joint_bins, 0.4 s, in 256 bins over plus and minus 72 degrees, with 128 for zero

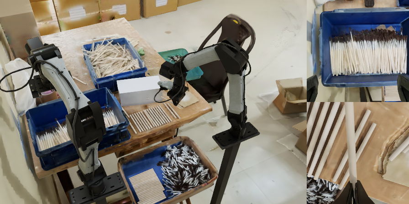R joints 30 103 65 -47 1 0, 284 -165 65, 8 3 -100, 51 -86 1, 5. L joints 13 76 98 -84 6 10, 273 373 344, 48 0 -88, 1 -100 0, 98. Camera -587 363 981, 68 -31 -67, -42 -91 0

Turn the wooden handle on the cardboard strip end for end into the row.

134 131 130 131 128 163 0 128 128 128 128 128 128 255
